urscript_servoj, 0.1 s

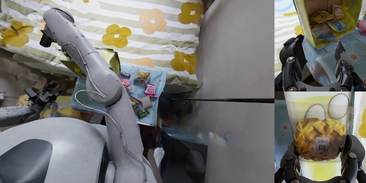R joints 5 -116 -4 -26 -2 -36 67, 456 218 271, 0 34 -94, 100 0 0, 83. L joints 84 -17 -10 -84 35 4 80, 239 350 147, 84 -54 1, -54 -84 1, 55. Camera 215 -202 868, 14 3 -99, 19 -98 0
servoj([0.0919, -2.0295, -0.0753, -0.4552, -0.0380, -0.6307, 1.1730]) # right
rq_move(80) # right
servoj([1.4642, -0.3002, -0.1767, -1.4629, 0.6155, 0.0774, 1.3978]) # left
rq_move(138) # left

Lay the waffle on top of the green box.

servoj([0.0829, -2.0328, -0.0812, -0.4422, -0.0445, -0.6327, 1.1649]) # right
rq_move(89) # right
